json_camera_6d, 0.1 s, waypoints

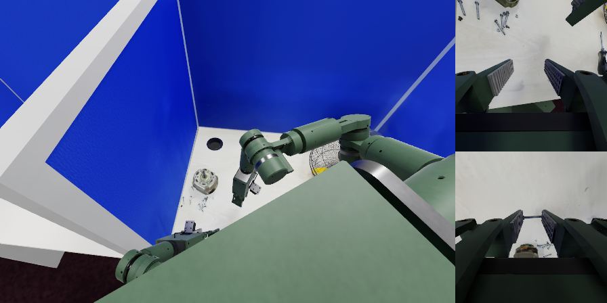R 50 170 778, -1 57 82, -47 72 -51, 34. L -64 271 723, 34 16 93, 94 -12 -32, 56. Base. Head -30 55. Camera 828, 1 -57 -82
{"right": {"position": [0.050, 0.170, 0.778], "rotation": [0.884, 0.390, -0.258, -0.468, 0.721, -0.511], "gripper": 0.034}, "left": {"position": [-0.064, 0.271, 0.723], "rotation": [-0.058, -0.979, 0.193, 0.939, -0.120, -0.324], "gripper": 0.056}, "base": [0.000, 0.000, 0.000], "head": [-0.521, 0.961]}

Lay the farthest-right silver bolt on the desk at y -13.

{"right": {"position": [0.068, 0.179, 0.792], "rotation": [0.914, 0.343, -0.217, -0.405, 0.750, -0.523], "gripper": 0.022}, "left": {"position": [-0.064, 0.271, 0.723], "rotation": [-0.059, -0.981, 0.184, 0.941, -0.117, -0.319], "gripper": 0.056}, "base": [0.000, 0.000, 0.000], "head": [-0.508, 0.957]}
